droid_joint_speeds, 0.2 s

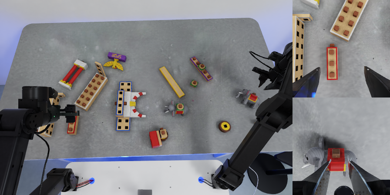R joints -31 137 140 -95 -1 -1, 381 -534 102, -7 5 -100, -52 -86 -1, 23. L joints 1 61 65 -68 0 0, 240 298 197, 42 -1 -91, -2 -100 0, 61. Camera 5 -8 847, 41 0 -91, -1 -100 0

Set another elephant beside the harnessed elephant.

[0.00, 0.01, 0.02, -0.01, -0.01, 0.00, 0.75, 0.00, 0.00, 0.00, 0.00, 0.00, 0.00, 0.30]
